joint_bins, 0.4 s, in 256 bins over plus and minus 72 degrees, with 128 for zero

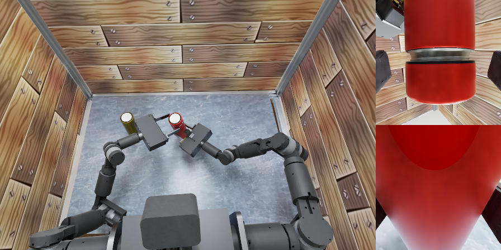R joints -17 81 128 73 -51 -46 -34, 543 -22 110, 70 65 -28, 71 -69 18, 65. L joints -108 -106 119 -106 -32 60 -148, 519 14 228, 47 -85 -22, 88 48 4, 86. Camera 7 -35 1117, 49 -3 -87, -7 -100 -1

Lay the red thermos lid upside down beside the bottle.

127 126 131 127 123 130 136 155 140 131 133 128 124 101 134 255
